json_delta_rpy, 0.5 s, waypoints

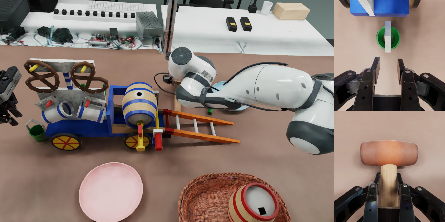R 697 -19 23, 51 -15 -84, -13 -99 10, 30. L 404 589 117, 0 -23 -97, -100 -1 0, 28. Camera -107 182 745, 65 -14 -75, -9 -99 10

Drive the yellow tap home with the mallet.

{"right": {"position": {"x": -3.0, "y": 1.0, "z": -2.0}, "rotation": {"roll": 0.0, "pitch": 0.0, "yaw": -0.5}, "grip": 0.59}, "left": {"position": {"x": -1.1, "y": -5.9, "z": -17.8}, "rotation": {"roll": 0.5, "pitch": 0.0, "yaw": 0.9}}}
